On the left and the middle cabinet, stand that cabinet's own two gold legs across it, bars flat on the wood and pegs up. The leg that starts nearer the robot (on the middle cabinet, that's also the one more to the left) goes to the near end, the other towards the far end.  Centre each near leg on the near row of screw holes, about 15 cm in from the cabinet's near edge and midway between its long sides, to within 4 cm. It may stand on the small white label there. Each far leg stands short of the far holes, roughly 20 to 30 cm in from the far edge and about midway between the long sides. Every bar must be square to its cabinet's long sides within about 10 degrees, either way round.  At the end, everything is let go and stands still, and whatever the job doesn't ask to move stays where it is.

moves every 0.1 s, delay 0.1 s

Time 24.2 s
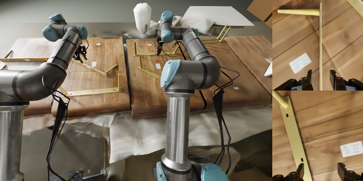C557 R551667459502599515485516402069 L399671426524596487452500412040

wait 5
R500501497499501500500
R501503490499503501500
R503507478497507501500
R504510463496512502500
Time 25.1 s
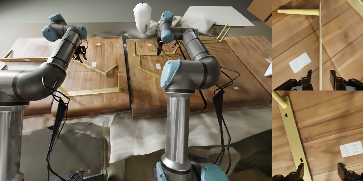C557 R551668458502599515484515402069 L399671426524596487452500412040

R506515447495516503500
R507519430494520503500
R507523416493523503500
R506525404493525503500
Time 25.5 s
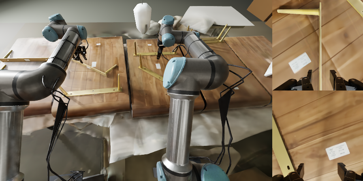C557 R552671447502599511472511405069 L399671426524596487452500412040

R505526397493525503500
R504526395493524502500
R503524400494522502500
R503521413494518502500
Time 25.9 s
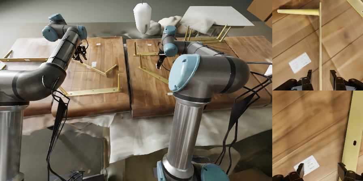C557 R553677423501600504453504412069 L399671426524596487452500412040

R502516433496514501500
R501511456497509501500
R501506474498505500500
R501503487
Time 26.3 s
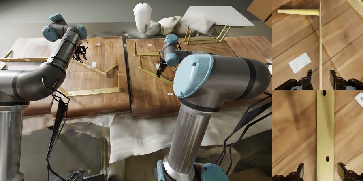C557 R553682405500600500442500418069 L399671426524596487452500412040

R501501494
R501500497
hold
hold
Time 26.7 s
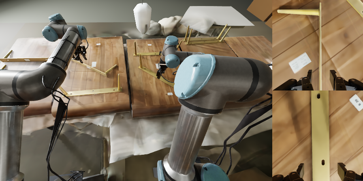C557 R553682403500600499441500419069 L399671426524596487452500412040

hold
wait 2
R500505500501500500492 L500506500503500505500
R500509499500500500492 L499512500505500510500
R500513499501500500492 L499517500507500514500
